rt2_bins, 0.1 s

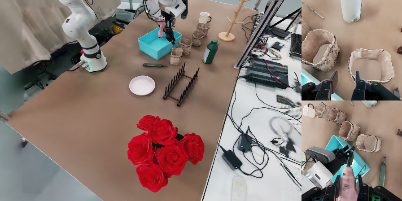R 486 -297 353, -17 55 -82, 41 -72 -56, 34. L 470 -124 140, 53 17 -83, 29 -96 -1, 35. Camera 826 -1098 776, -30 50 -81, 87 49 -2

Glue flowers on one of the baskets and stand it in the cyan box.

0 128 128 128 128 128 128 254 128 127 128 128 128 128 150
